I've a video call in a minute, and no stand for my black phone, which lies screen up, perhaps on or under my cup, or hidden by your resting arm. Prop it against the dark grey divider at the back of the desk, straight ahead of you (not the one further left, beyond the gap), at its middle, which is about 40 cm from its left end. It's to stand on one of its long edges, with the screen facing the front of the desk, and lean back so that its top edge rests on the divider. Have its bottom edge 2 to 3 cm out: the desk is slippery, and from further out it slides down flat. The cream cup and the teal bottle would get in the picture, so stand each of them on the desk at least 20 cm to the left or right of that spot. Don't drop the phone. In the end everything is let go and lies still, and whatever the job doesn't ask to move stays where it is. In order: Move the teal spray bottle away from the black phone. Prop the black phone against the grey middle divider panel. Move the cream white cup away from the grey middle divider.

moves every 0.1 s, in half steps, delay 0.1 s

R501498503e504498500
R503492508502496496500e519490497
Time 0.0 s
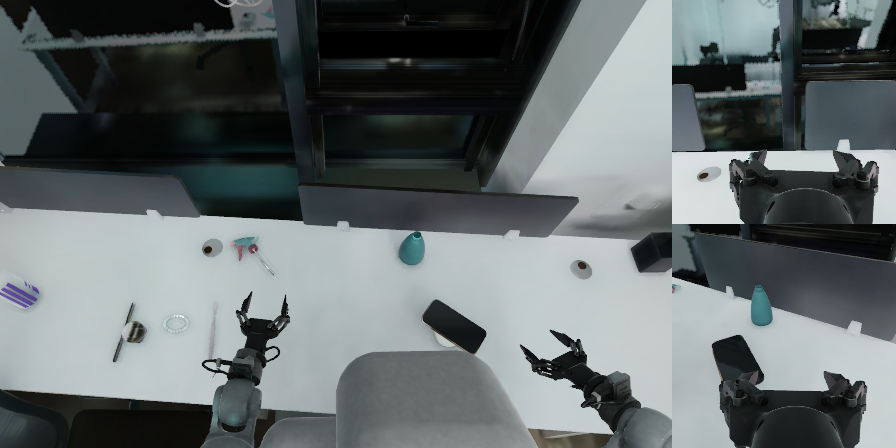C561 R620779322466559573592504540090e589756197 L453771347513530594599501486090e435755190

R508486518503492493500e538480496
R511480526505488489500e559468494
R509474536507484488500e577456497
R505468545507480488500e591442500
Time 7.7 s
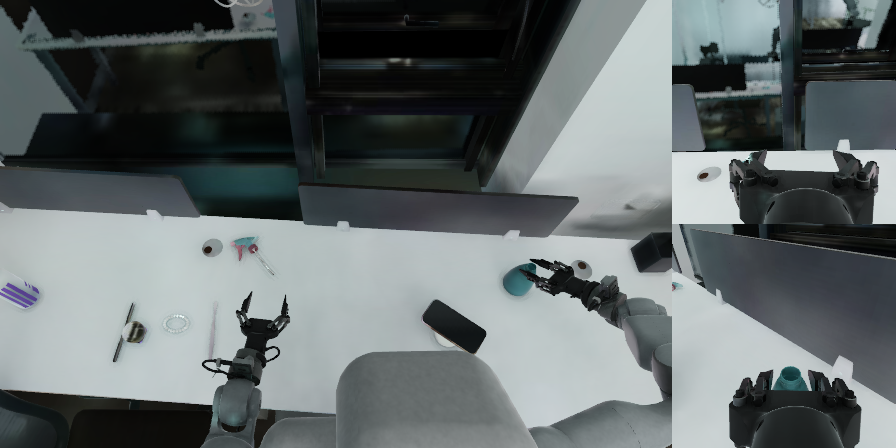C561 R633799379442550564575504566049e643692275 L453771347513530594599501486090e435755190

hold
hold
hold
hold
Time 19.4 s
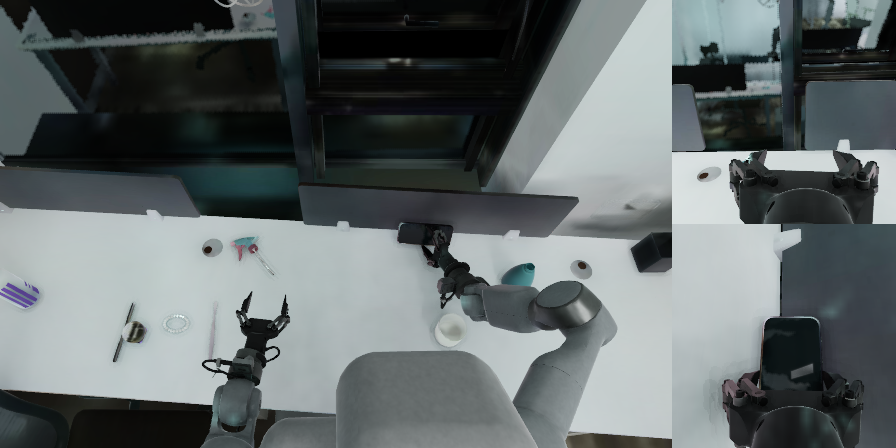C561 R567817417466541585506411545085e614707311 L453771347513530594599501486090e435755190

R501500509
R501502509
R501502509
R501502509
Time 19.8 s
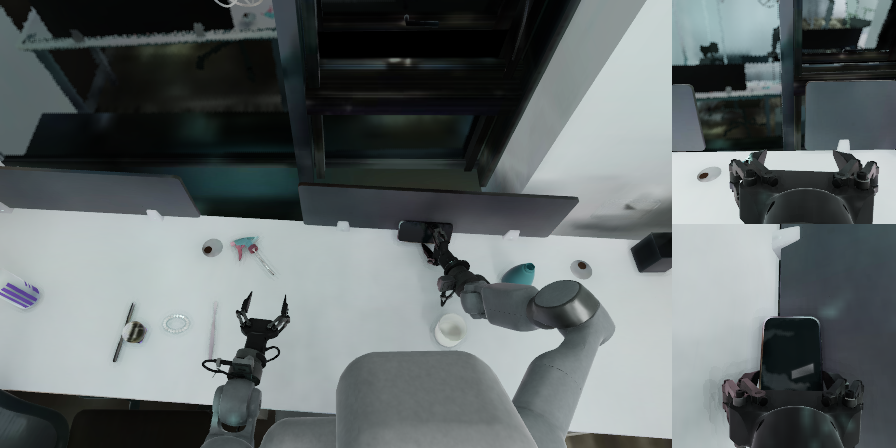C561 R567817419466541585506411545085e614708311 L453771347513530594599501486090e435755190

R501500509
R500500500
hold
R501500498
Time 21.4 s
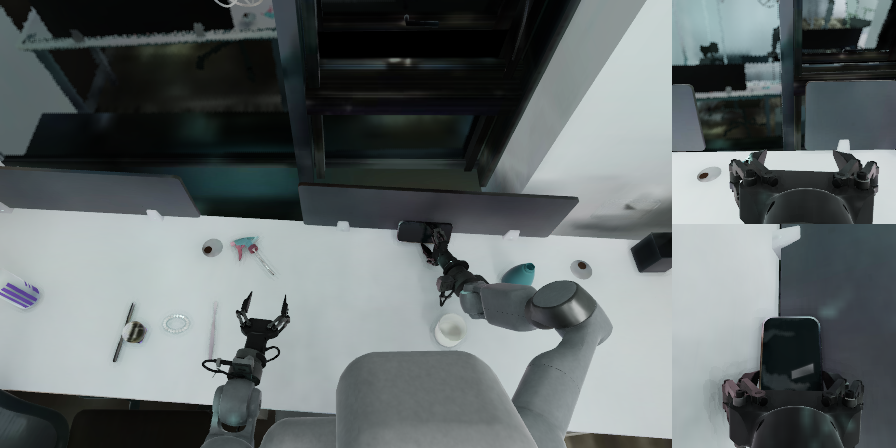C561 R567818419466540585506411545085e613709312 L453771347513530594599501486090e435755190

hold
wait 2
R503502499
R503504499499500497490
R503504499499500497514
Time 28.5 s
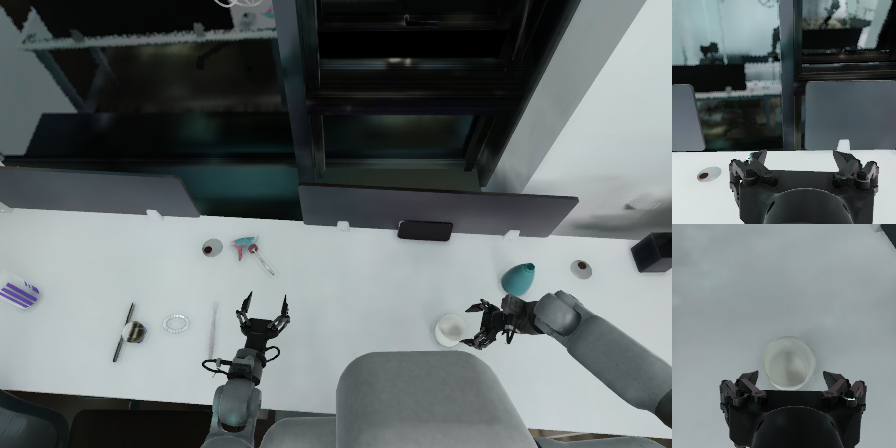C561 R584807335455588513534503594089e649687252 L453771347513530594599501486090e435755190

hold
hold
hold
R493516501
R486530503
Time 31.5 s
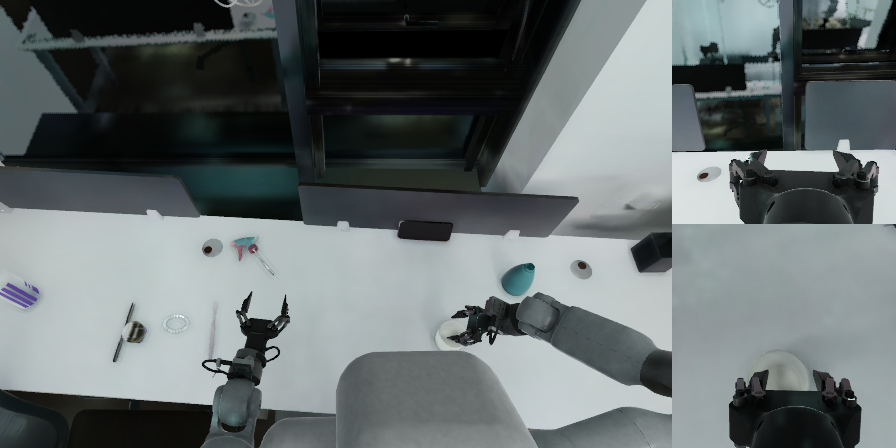C561 R577814336455589513535503594063e645678268 L453771347513530594599501486090e435755190

R507468492499500502513
R513478490502502501524
R511488489504502502517
R511494489501502503511
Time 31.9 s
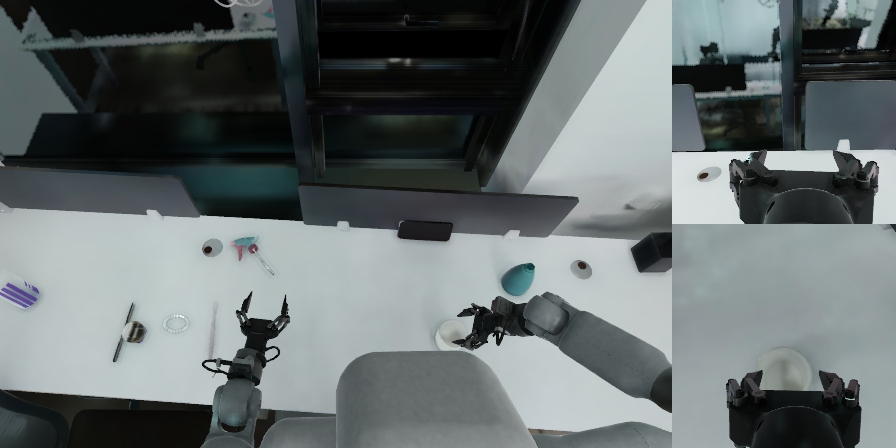C561 R580809333456589512534504594083e647681260 L453771347513530594599501486090e435755190

R507494492
R508496497
R503496497
R503498497
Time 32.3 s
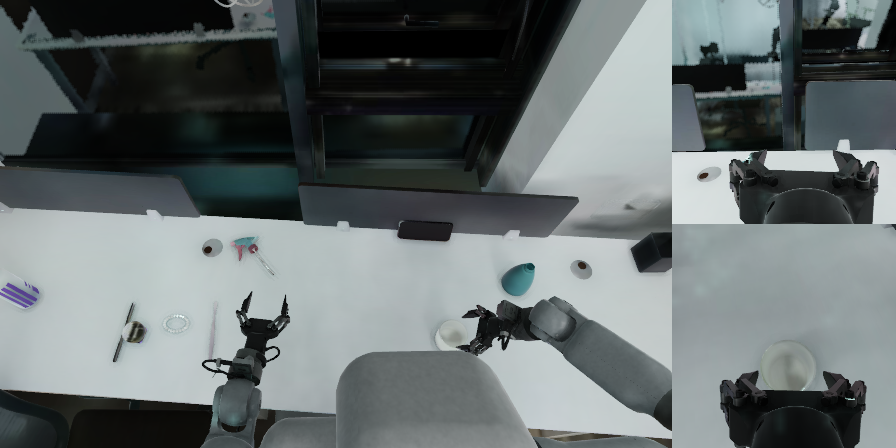C561 R582809331455589512534504594089e649686252 L453771347513530594599501486090e435755190

R503500497
R506502496
R505500498
hold
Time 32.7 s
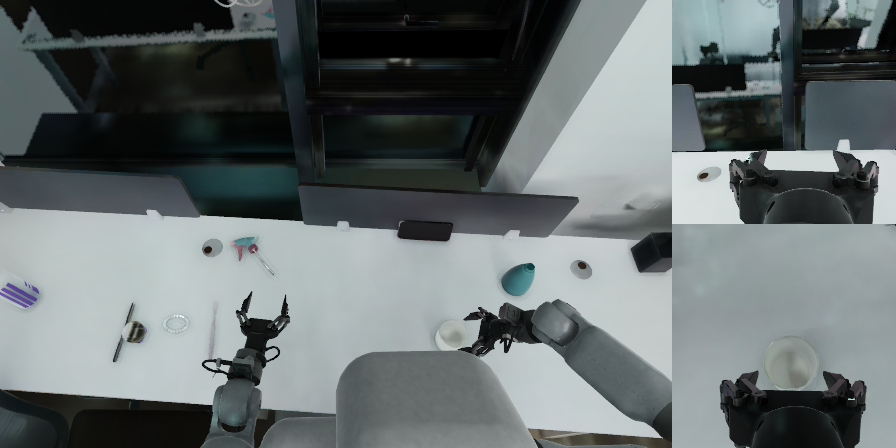C561 R583809330455588512534504594089e649692247 L453771347513530594599501486090e435755190

hold
hold
hold
R497506503
R494514504
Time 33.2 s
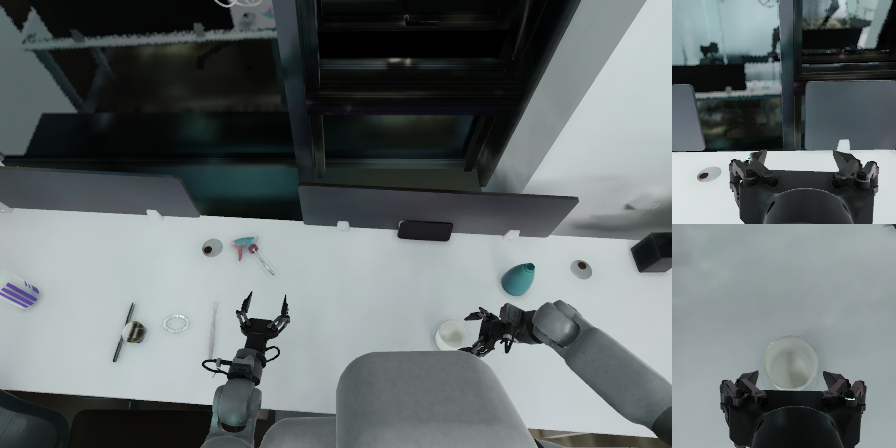C561 R582809330454588513535504594089e649692247 L453771347513530594599501486090e435755190

R493524501
R496530498
R495540491496496494500
R489542495
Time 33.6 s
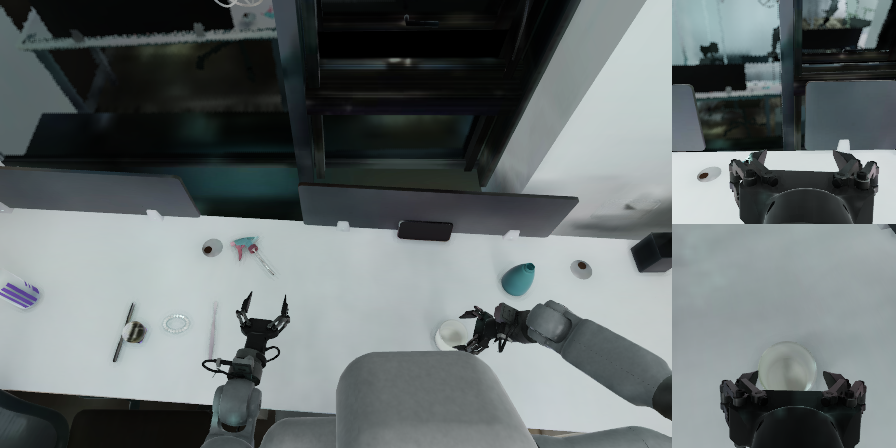C561 R580813332454588515535503594089e647682260 L453771347513530594599501486090e435755190

R484542496
R487540495
R492532494
R497518497498500499473
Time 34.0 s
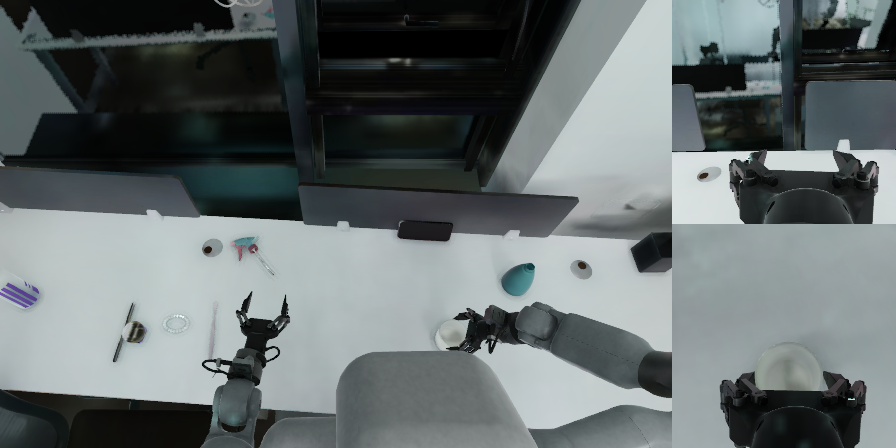C561 R577819332455588514535503594089e644679271 L453771347513530594599501486090e435755190

R501508498500500500473
R500502500500500500480
R503502499500500500485
R503502499500500500485
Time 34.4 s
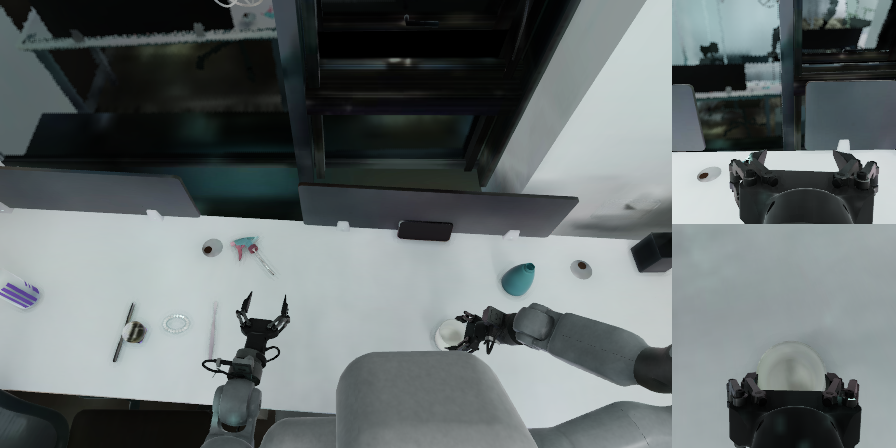C561 R577821332455588514534503594078e644679272 L453771347513530594599501486090e435755190

R503502499500500500485
R503480499
R503458499
R493462506
R492482510
R497496501
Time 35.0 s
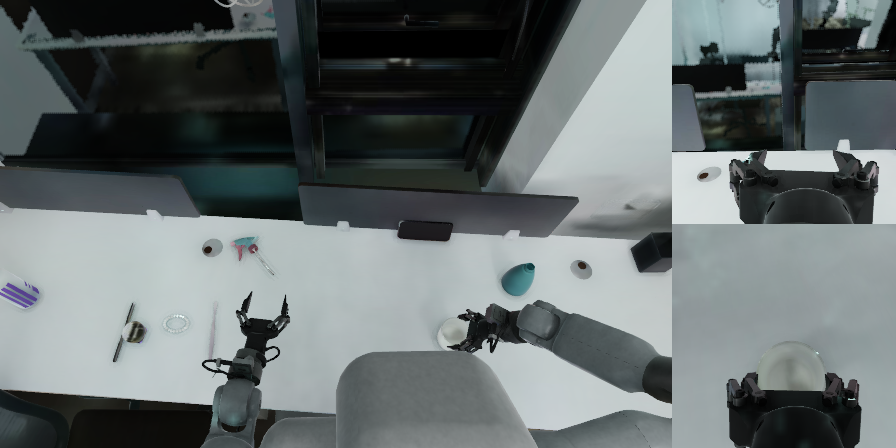C561 R577816332455588513534503594078e645678268 L453771347513530594599501486090e435755190

hold
hold
R496498498
hold
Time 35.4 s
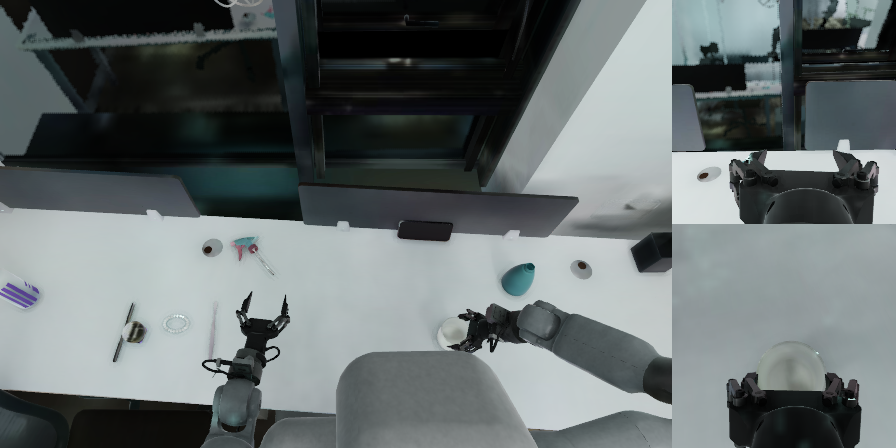C561 R577816332455588514535503594078e645679267 L453771347513530594599501486090e435755190

hold
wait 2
R516500502
R535498504
R580498511
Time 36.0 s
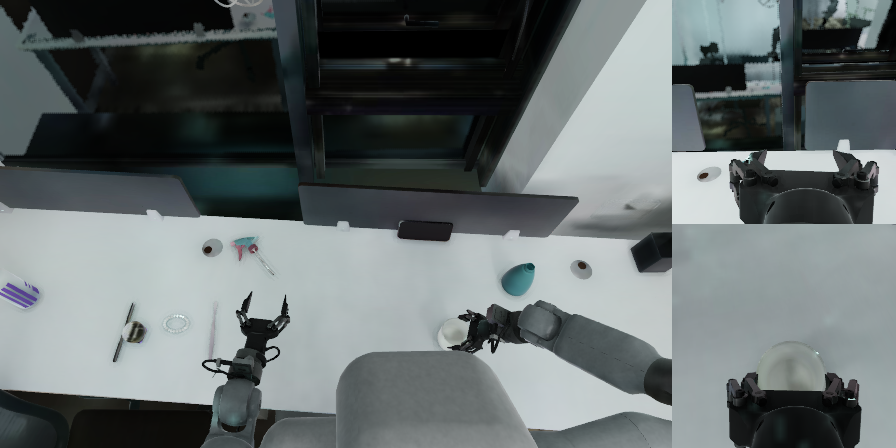C561 R578815331455588513534504594078e646679265 L453771347513530594599501486090e435755190

R609496514
R632496522
R634492522502506501490
R636492526502506501490
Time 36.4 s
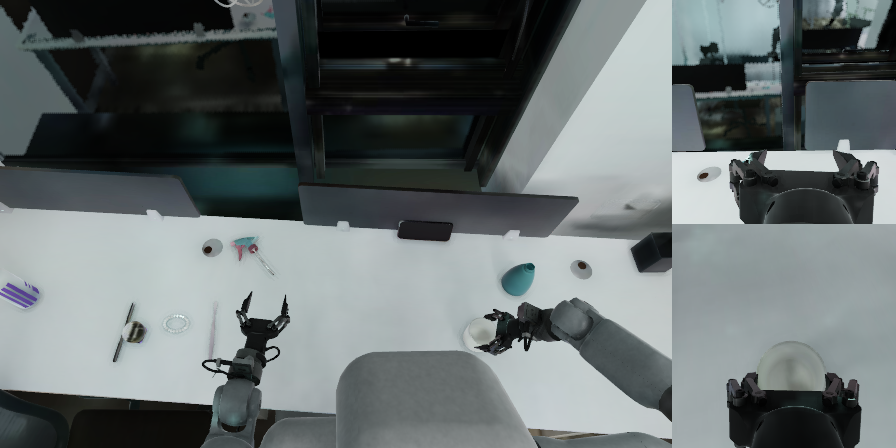C561 R599815332455589511532505595078e648685254 L453771347513530594599501486090e435755190

R634492527504506502490
R619506516e494452552
R598520508e489444575
R564534496496500494490
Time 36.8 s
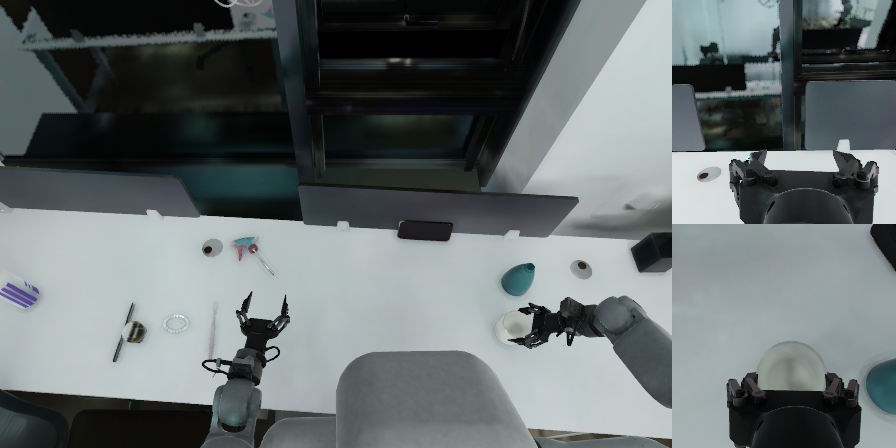C561 R621814336453587515535503594078e648686254 L453771347513530594599501486090e435755190

R539540494
R516530492
R513522495
R506510500500500500514
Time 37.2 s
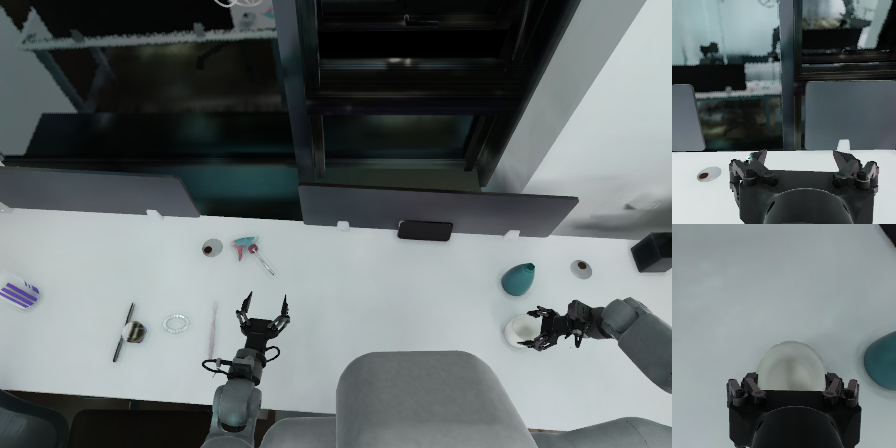C561 R628820336455588514535503594078e647681263 L453771347513530594599501486090e435755190

R504504502500500500512
R504500502500500500510
R503500503
hold
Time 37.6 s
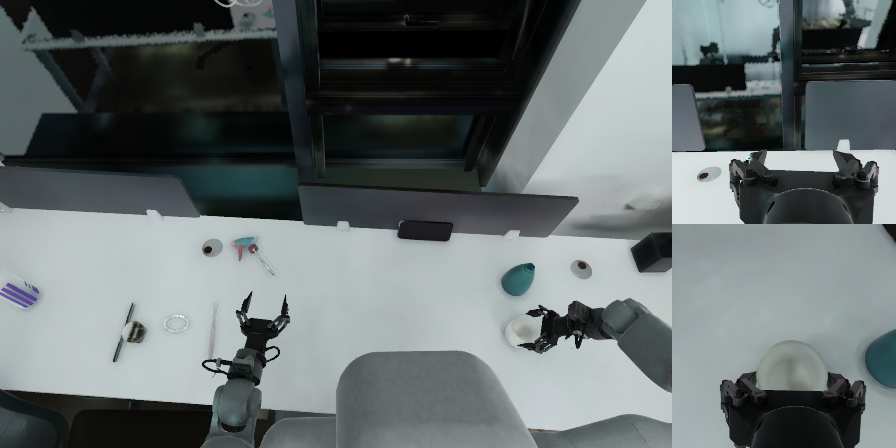C561 R628821335455588513535504594088e646681265 L453771347513530594599501486090e435755190

hold
hold
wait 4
R505488498
R510476496500500504500
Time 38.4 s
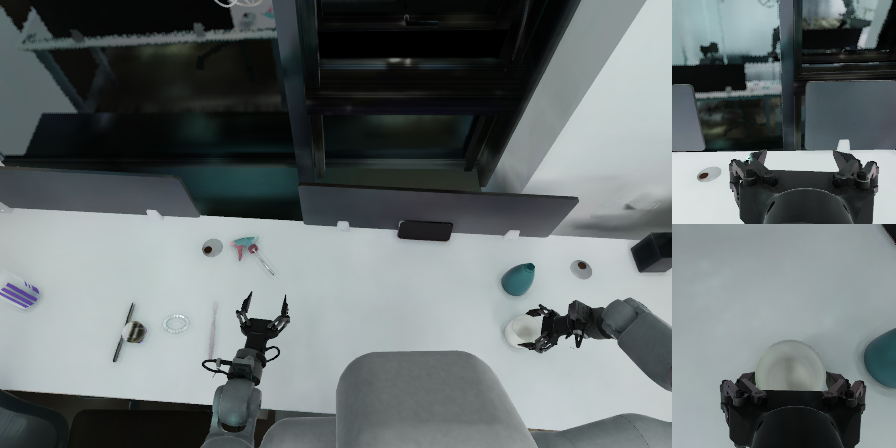C561 R629821336455588513535503594088e646681266 L453771347513530594599501486090e435755190

R515462495503500508500
R524456495505502509500
R529446497506502511500
R530440500506504511500
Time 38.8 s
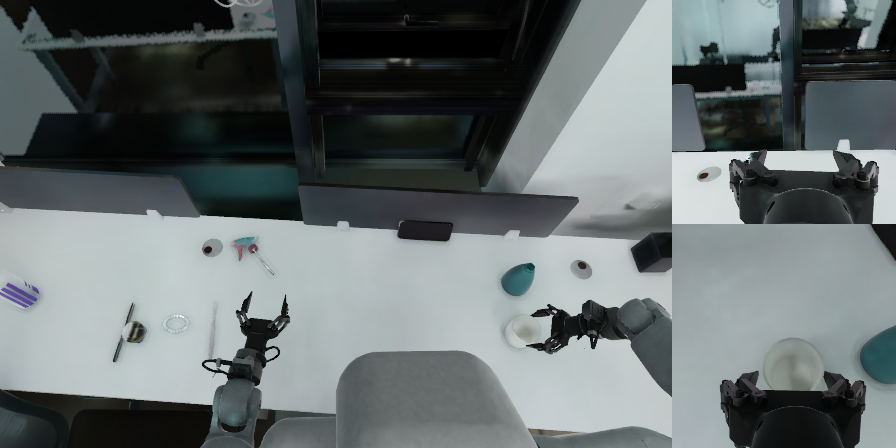C561 R631815334451586513533505594088e648683258 L453771347513530594599501486090e435755190

R532436502508504512500e500596405
R521430513514506519500
R520460504507504509500
R511492500
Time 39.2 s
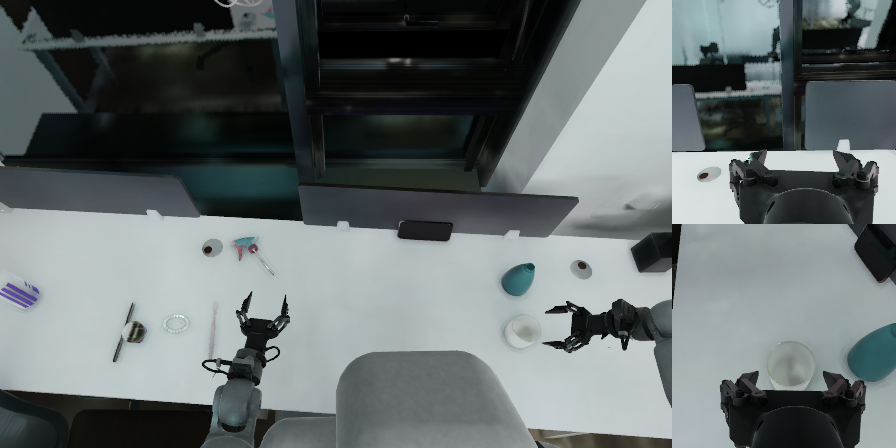C561 R637801333444581517533504594088e649698242 L453771347513530594599501486090e435755190

R500504496
R499504497
R499504497
hold
hold
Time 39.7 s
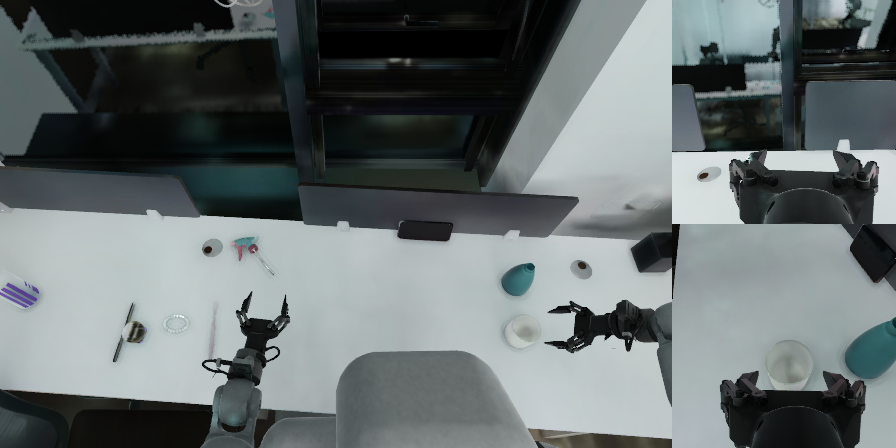C561 R638801333444581517534504594088e648699241 L453771347513530594599501486090e435755190

hold
hold
hold
hold
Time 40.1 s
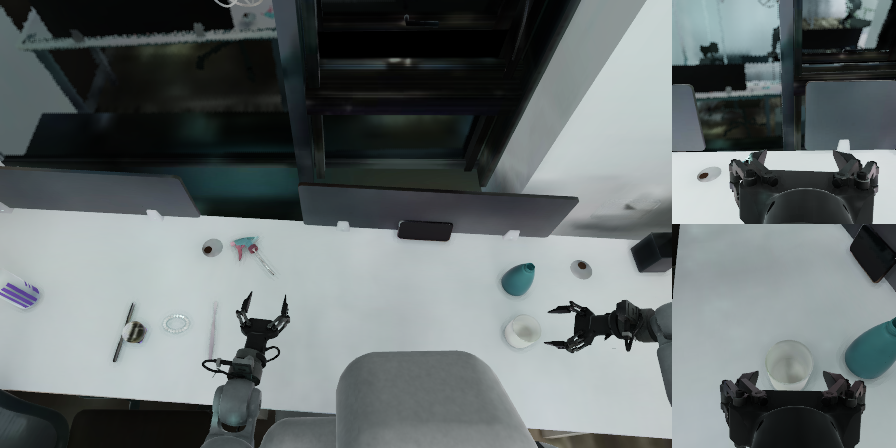C561 R638801333444581517534504594088e648699241 L453771347513530594599501486090e435755190

hold
hold
hold
hold
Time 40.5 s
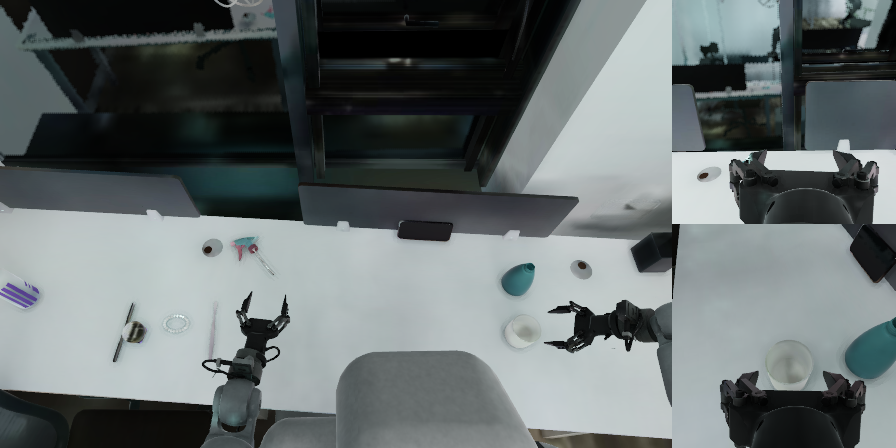C561 R638801333444581517534504594088e648699241 L453771347513530594599501486090e435755190

hold
hold
hold
hold
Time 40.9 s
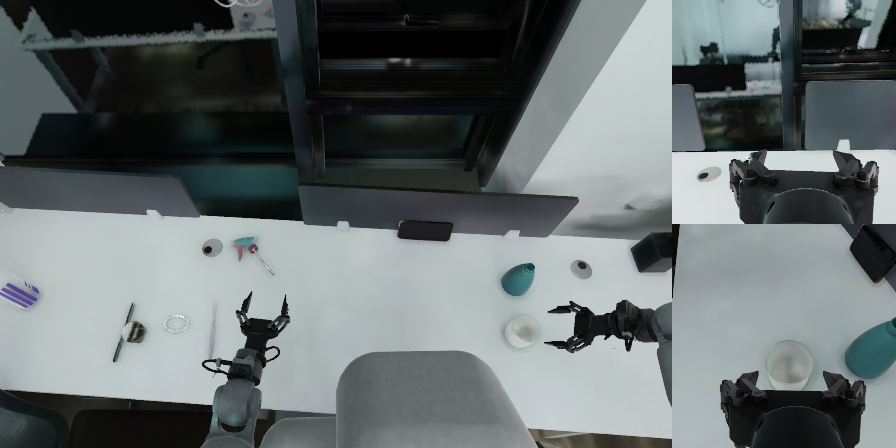C561 R638801333444581517534504594088e648699241 L453771347513530594599501486090e435755190

done
